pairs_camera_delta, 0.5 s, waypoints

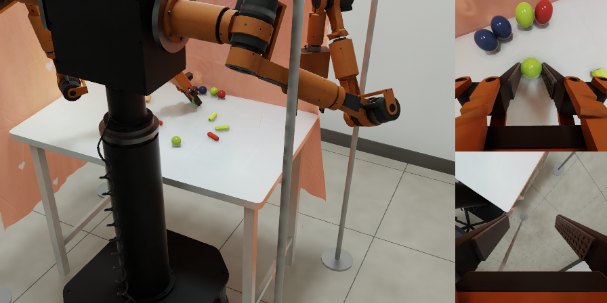R 226 -109 1595, -1 84 54, 98 -11 19, 72. L -125 -197 2183, 41 51 76, 65 41 -63, 33. Camera 1056, 0 -84 -55

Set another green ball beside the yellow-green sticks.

R: position x=+0 y=+0 z=+0 rotation rx=+0.0 ry=+0.0 rz=+0.0 | L: position x=-2 y=-8 z=-9 grip=-5
